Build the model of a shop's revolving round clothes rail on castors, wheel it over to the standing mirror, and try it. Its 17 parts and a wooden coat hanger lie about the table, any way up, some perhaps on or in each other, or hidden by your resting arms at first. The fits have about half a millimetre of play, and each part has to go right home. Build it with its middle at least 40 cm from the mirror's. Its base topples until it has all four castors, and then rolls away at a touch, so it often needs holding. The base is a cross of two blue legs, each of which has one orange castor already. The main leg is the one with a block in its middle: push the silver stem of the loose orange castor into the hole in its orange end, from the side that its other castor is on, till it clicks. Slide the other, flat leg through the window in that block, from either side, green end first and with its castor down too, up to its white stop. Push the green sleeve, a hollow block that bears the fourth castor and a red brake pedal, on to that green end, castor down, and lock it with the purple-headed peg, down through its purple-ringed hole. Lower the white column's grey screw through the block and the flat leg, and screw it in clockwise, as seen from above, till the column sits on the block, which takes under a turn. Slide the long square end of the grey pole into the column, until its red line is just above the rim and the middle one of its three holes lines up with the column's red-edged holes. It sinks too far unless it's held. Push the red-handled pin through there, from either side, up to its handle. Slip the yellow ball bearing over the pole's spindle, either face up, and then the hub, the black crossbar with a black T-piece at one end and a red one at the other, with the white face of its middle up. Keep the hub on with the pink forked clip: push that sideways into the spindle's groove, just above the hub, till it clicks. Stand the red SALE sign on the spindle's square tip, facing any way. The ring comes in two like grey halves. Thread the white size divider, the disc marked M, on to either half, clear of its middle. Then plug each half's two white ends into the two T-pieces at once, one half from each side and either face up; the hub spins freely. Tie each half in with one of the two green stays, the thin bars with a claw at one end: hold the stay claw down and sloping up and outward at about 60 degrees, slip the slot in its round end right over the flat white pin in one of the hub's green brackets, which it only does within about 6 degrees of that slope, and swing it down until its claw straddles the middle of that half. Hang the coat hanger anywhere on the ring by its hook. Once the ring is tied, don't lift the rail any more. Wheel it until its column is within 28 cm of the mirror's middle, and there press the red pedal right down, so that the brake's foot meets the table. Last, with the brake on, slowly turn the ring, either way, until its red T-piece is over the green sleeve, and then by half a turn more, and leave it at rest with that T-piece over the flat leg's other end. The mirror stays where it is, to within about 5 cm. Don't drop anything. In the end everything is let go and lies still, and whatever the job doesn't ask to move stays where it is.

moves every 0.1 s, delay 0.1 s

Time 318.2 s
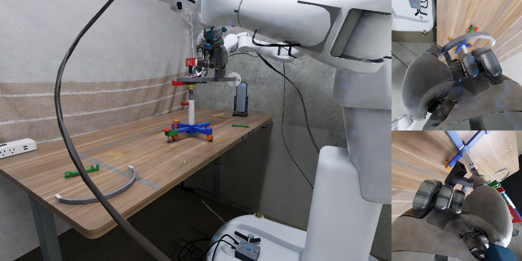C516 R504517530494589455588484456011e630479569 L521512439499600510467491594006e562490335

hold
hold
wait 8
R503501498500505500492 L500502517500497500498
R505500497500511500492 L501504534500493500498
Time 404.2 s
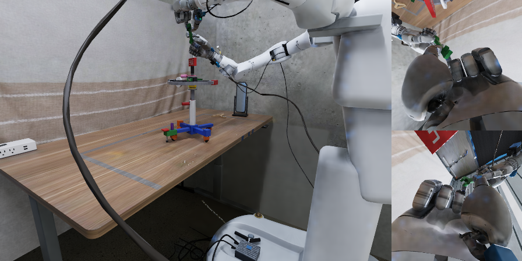C516 R497467517452499412581539456024e622478567 L496460509492579560420458544008e521458363

R515503532501501499500
R514506533502501498500
R514514536506502495500 L493504488497498498496
R514520539510502492500 L486509476495497496496
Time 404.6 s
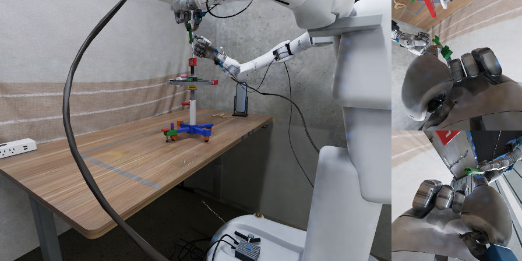C516 R503468529452502412582538456024e629477569 L495461508492580560420459544008e521458363

R514529544514504487505 L483512472494496496496
R513536547517505485505 L485516475493496496496
R513539550519505483505e528489502 L490524480491496494496
R512541550519506482500 L492529484490495493496
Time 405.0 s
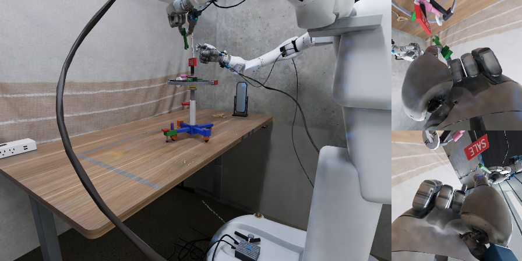C516 R508482545452529417587530460029e639472570 L489468498495586551415469543008e525457358

R512538551518507483500 L495531489488494492496
R513538549518507482500 L499532493486494491496
R512538549518508482500 L504529499487494491496e480505526
R512538549517509482500 L505525502488494491496e479505531
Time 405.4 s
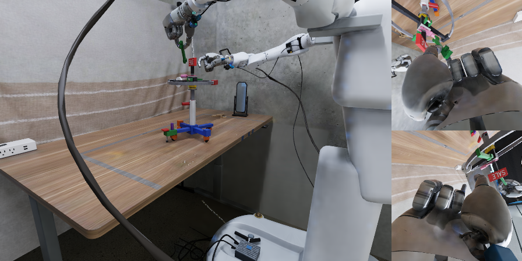C516 R513501565458562434590517459030e647468570 L487482493502594534409488539008e522457362

R512539548516510482506 L506522507492497493496
R512539548516510482506 L504519508495498496496
R512539545515510482505 L504518508497499498496
R511539544514511483500 L505517509
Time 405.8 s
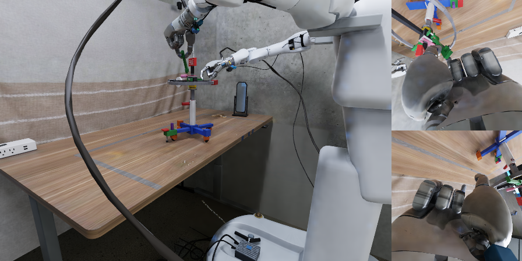C516 R519519585470585457585504448035e649465570 L489491496508597524406500535008e516459371

R511540542514511483500 L503510505
R511541541513511483500 L502505501
R510542541513513484500
R510544542513514484500
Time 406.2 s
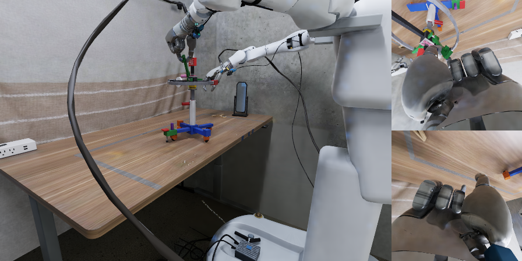C516 R525538608490598482572495431037e644464570 L490494497509597523406500535008e515460373

R510545541512514484500
R511546541511515484500
R512547541511516485500e462519497
R512548541511516486500e458525493
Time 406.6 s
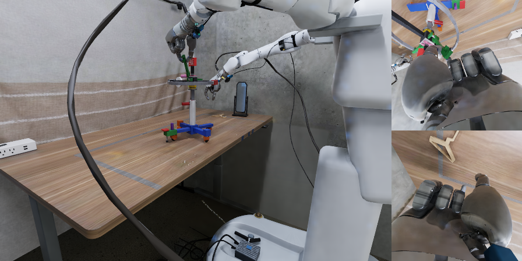C516 R529552624506600498556495418037e634466570 L490494497509597523406500535008e515460373

R510548537510516488500
R510547537510516489500
R505529521506509493500
R503513504502502497500
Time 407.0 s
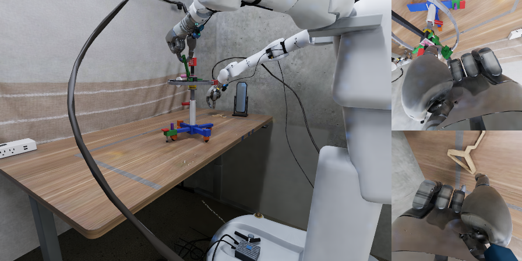C516 R533568640522597509536500407037e617475566 L490494497509597523406500535008e515460373

R501503499
hold
hold
hold
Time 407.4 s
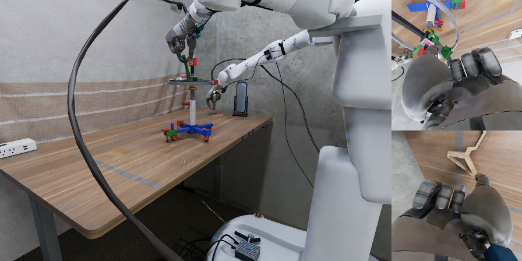C516 R534570640524597509536500407037e615477565 L490494497509597523406500535008e515461373

hold
L501502501501500501496
L502504502502500502496
L502507502
L501507502
L501506502
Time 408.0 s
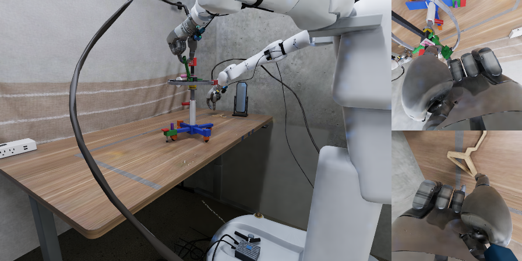C516 R534570640524597509536500407037e615477565 L491495498507597525406498535008e515462373

L501506503
L501507502
L501507502
L501507502
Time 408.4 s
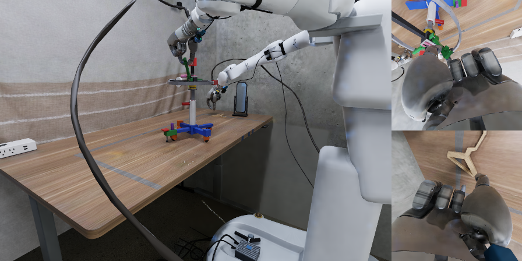C516 R534570640524597509536500407037e615477565 L491497499507597525406498535008e515463374

L501507503
L501507503
L501507502
L500507502
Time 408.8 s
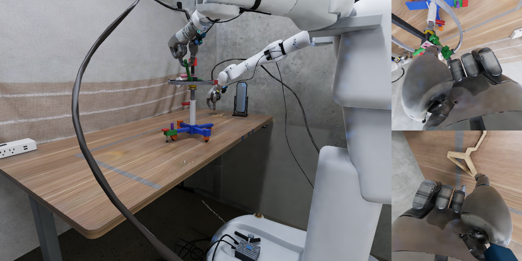C516 R534570640524597509536500407037e615477565 L492499500507597525406498535008e514464375

L500507502
L500505501
L500503500
L500502500
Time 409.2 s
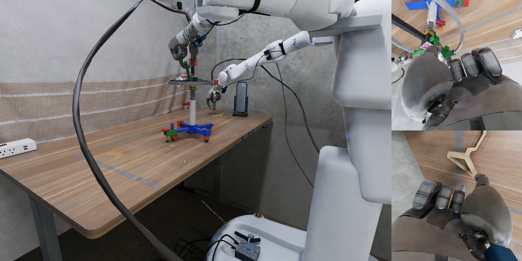C516 R534570640524597509536500407037e615477565 L492500501507597525406498535008e514465376

L500502500
L500502499
L500502499
L500502499
L500502499
L500502499
L500502500
L500502500
hold
L500502500
L500502500
L500502500
hold
L500500500
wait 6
L500501499503500499496
L499502497506500498496
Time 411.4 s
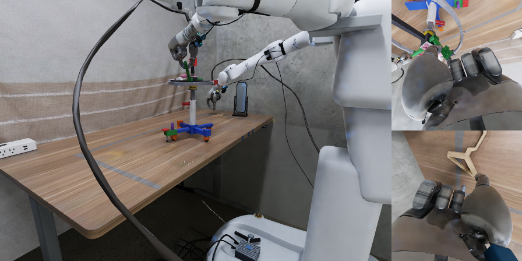C516 R534570640524597509536500407037e615477565 L492501501507596526406498535008e514465375

L498503495507499497496
L498502495507499497496
L498502496507500497496
L498502496507500498496
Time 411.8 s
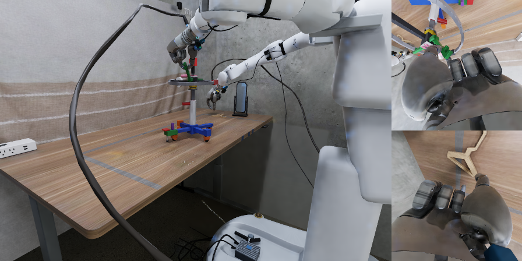C516 R534570640524597509536500407037e615477565 L491501500511593535406498535008e517468369

L497503495507499498496
L497503495507499497496
L497503496506500497496
L496503495506499498496
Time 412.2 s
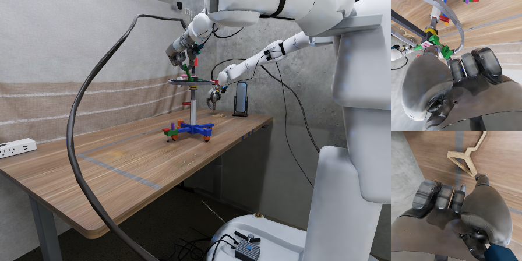C516 R534570640524597509536500407037e615477565 L491502499515589544406499535008e521470363

L496503495507499498496
L497503495507499497496
L497503495507499497496
L496503496506499498496
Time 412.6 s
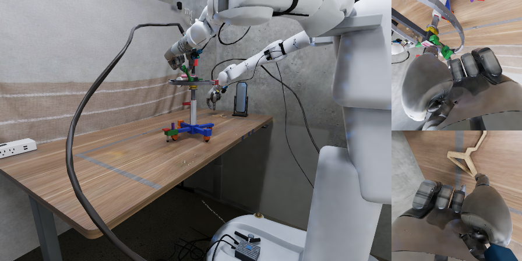C516 R534570640524597509536500407037e615477565 L491503498519583553406499535008e525470358

L496504496506500498496e509506491
L497504496507500498496e509506491
L496504495507499498496
L496504496507499497496
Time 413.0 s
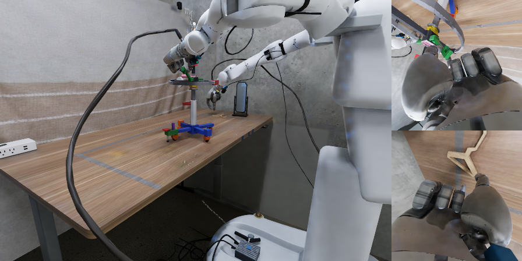C516 R534570640524597509536500407037e615477565 L490505497522577560406499535008e529472354

L496504496506499497496
L497504496506499498496
L497504496507499498496
L497505496507499497496
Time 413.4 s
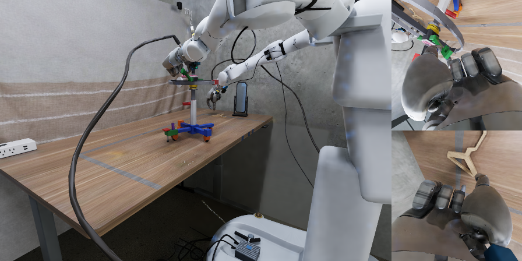C516 R534570640524597509536500407037e615477565 L490506496525570567406500535008e531472352

L497505497506499497496
L497504497506499498496
L497504497507499498496
L497504497507499498496
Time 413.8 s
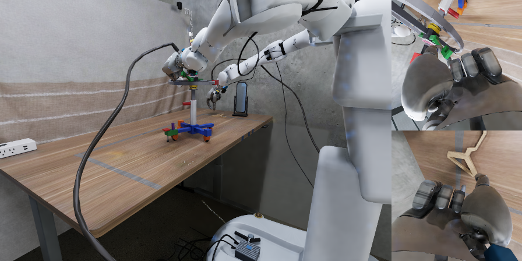C516 R534570640524597509536500407037e615477565 L490507495527561574406500534008e532474351

L497505497507500497496
L498505497507500497496
L497505497506499498496
L498505498506499498496
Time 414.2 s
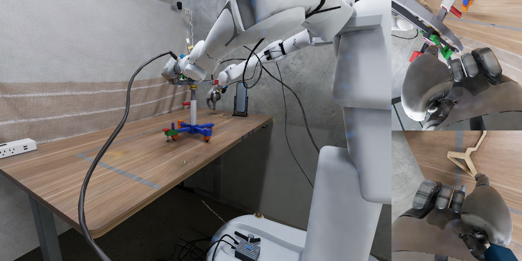C516 R534570640524597509536500407037e615477565 L489509494530552580406501534008e533477351

L498504498507499498496
L498505498507500497496
L498505498507500497496
L498505499507499498496
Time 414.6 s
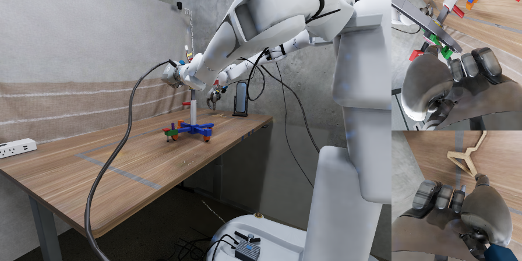C516 R534570640524597509536500407037e615477565 L489511494532542585406502534008e533482352

L498505499506499498496e504519502
L499505499506500497496e505520502
L498504498507499498496
L498504498507499498496
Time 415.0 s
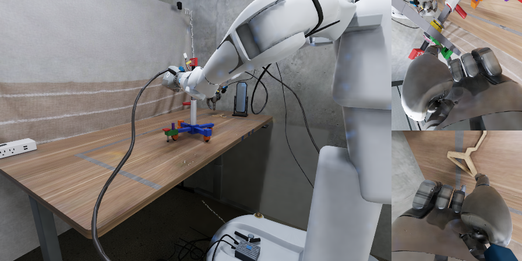C516 R534570640524597509536500407037e615477565 L489512494533533588406502534008e534488353

L498505498507499497496
L498505499507499497496
L498503499504500499496
L498501499
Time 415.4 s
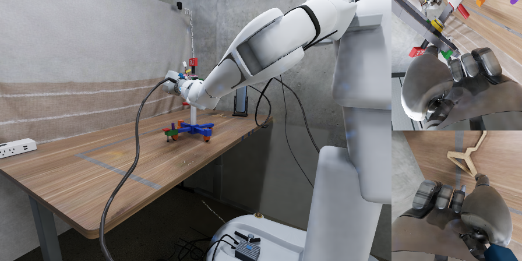C516 R534570640524597509536500407037e615477565 L489514493534524591406503534008e535493355

hold
hold
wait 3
R502510501 L499500500500499500514
R504518501 L500500500500499500508
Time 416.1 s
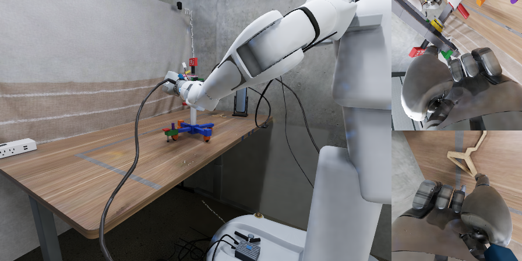C516 R534571641524597510536501407037e615478565 L488514493534523591406502534008e535494355

R504517499
R502514498 L501499500500501500511
R500512499 L500499500500500500511
R501513499 L499498500500500500505
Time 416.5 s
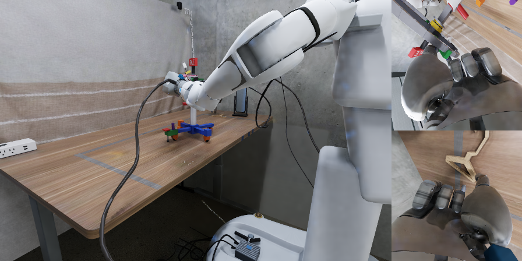C516 R536577641524597510536501407037e614481564 L489514493534524591406502534019e535494355

R500509498 L500498500
R499507499 Le504506499
R498506499 L499498500e505507499
R499507499
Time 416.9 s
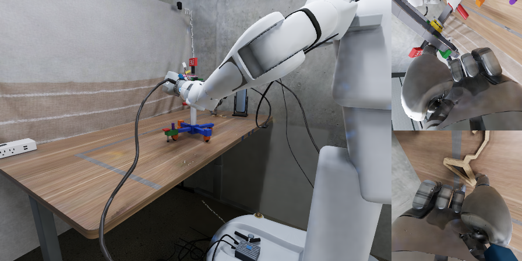C516 R537580642524597510536501407037e614483563 L489514493534524591406502534021e536495355

R500508498
R499507498
R498504498499499500496
R497502498
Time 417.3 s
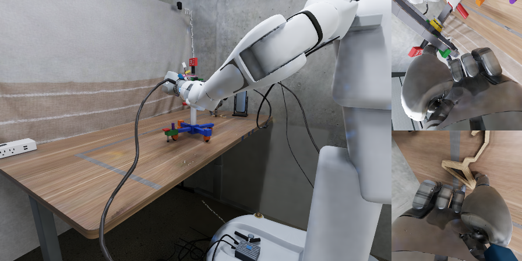C516 R538583642524597510536500407037e613485563 L488514493534524591406502534021e536496354

R498501499500500500491
R498501498500500500492
R498500498 Le504506499
R498500499 Le504506499
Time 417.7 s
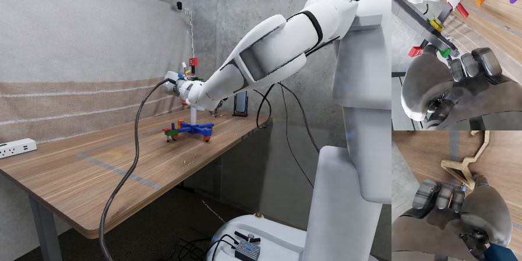C516 R538583642524596510536500407028e613485562 L488514493534524591406502534021e536496354

R498500499
R498500499
R497500498
R497500498
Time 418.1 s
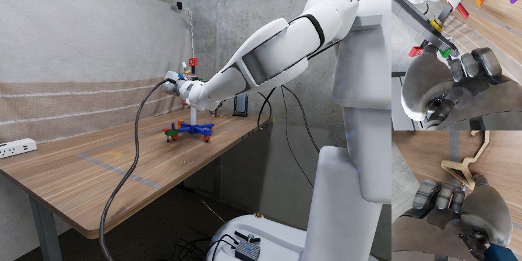C516 R537583642524596510536500407028e613485562 L488514493534524591406502534021e537497354

R498500499
R498500499
R498500499
R498500499
R497499498
R498499499
R498499499
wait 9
R500501500
R500502500
R501502500
R502503500
R501504500
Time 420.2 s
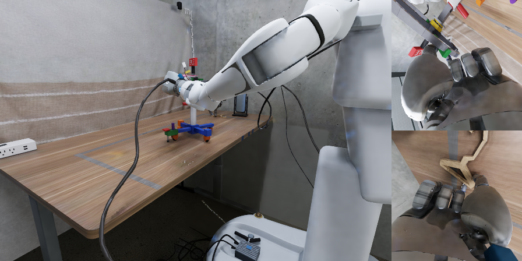C516 R537583641524597510536500407028e612485562 L488514493534524591406502534021e537497354

R501504500
R501503500
R502504500
R500500500
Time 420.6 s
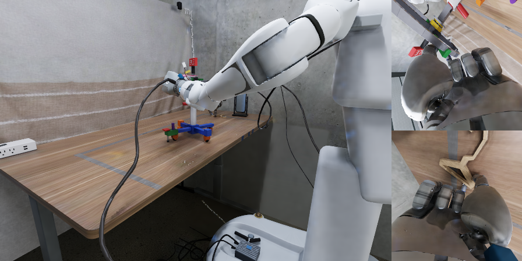C516 R537583642524597510536500407027e612485562 L488514493534524591406502534021e537497354

hold
hold
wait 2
R501501501500500500473
R500501500500500500473
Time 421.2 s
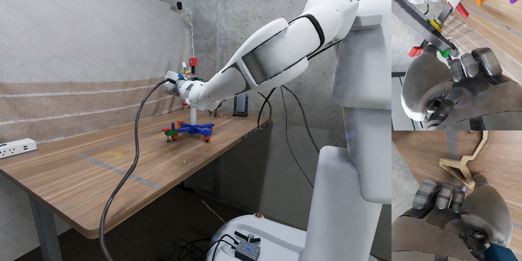C516 R536583641524597510536500407024e612485562 L488514493534524591406502534021e537497354

R501500500500500500482
R501501500500500500482
R501501501500500500482
R502501501
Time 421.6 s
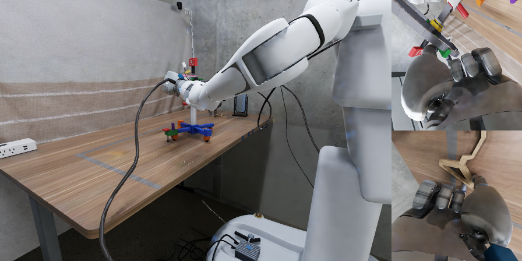C516 R536583641524597509536500407020e612485562 L488514493534524591406502534021e537497354

hold
hold
R502500501
R502500501
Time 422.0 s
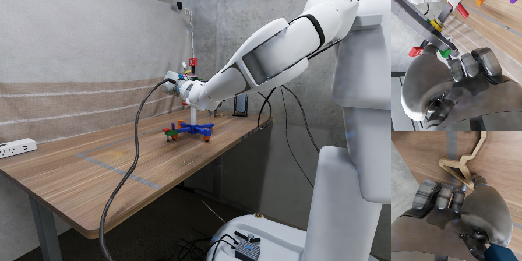C516 R536583641524597509537500407020e612485562 L488514493534524591406502534021e537497354

R502501501
R502501502
R502500501
R501501501
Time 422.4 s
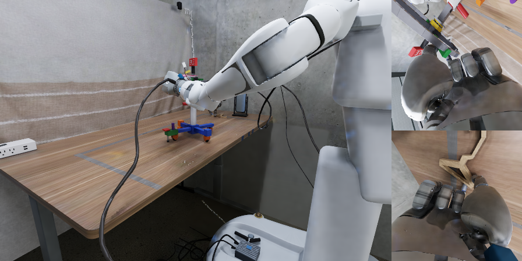C516 R536583641524597509536500407020e612485562 L488514493534524591406502534021e537497354

hold
R500493500
R499486497
R498479497
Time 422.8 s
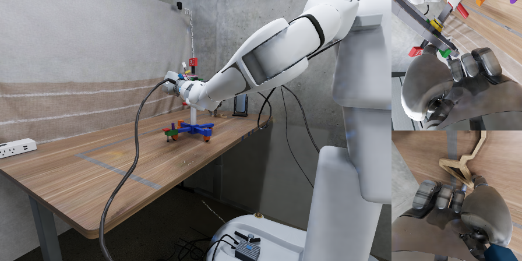C516 R536582641524597509536500407020e612484562 L488514493534524591406502534021e537497354

R497476497
R498485499
R499493501
R502499502
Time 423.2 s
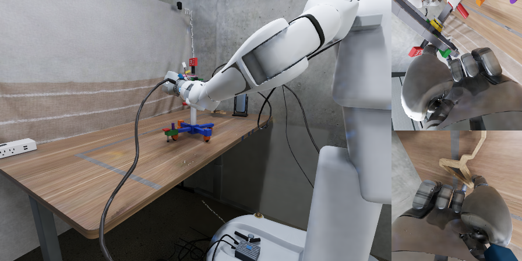C516 R535576639524597509537500407020e615480565 L488514493534524591406502534021e537497354

R502500502
R502500502
R501500502
R501500501
hold
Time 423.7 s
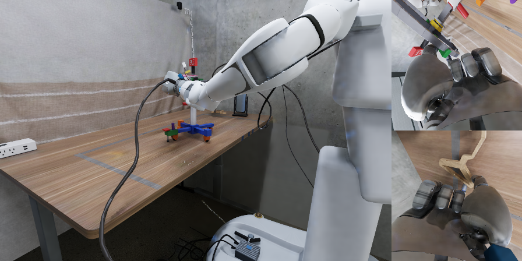C516 R535576640524597509536500407020e615480565 L488514493534524591406502534021e537497354

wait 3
R494489489493508504490 L499497493
R486479477485515507490 L498495487
R477469473482517510490 L496493481
R475467473482517511490 L495492479
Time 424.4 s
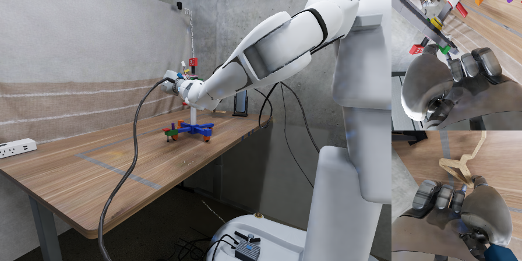C516 R533572633519598492523488403020e614478565 L487513490534523591406502534021e538494352

R477469474482518510490 L492494477
R478470474482518509490 L491495475e507486490
R477471473482518510490 L488501474499500501500e508492491
R477472473482518510490 L487506475
